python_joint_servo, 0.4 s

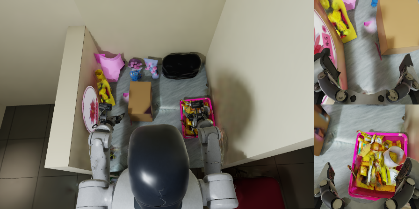R joints -90 -79 93 -125 -76 -2 64, 451 -251 243, 78 11 -61, 13 -99 -1, 121. L joints 90 -83 -93 -127 79 -7 -64, 454 249 279, 81 -10 -58, -15 -99 -4, 121. Camera 34 -15 1384, 38 0 -92, -5 -100 -2
right.servo_j([-1.568, -1.371, 1.628, -2.186, -1.327, -0.042, 1.122])
right.gripper.move(0.121)
left.servo_j([1.568, -1.454, -1.623, -2.222, 1.379, -0.117, -1.112])
left.gripper.move(0.121)

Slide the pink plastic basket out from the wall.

right.servo_j([-1.536, -1.397, 1.520, -2.166, -1.459, 0.037, 1.198])
right.gripper.move(0.085)
left.servo_j([1.533, -1.467, -1.610, -2.210, 1.353, -0.110, -1.168])
left.gripper.move(0.094)
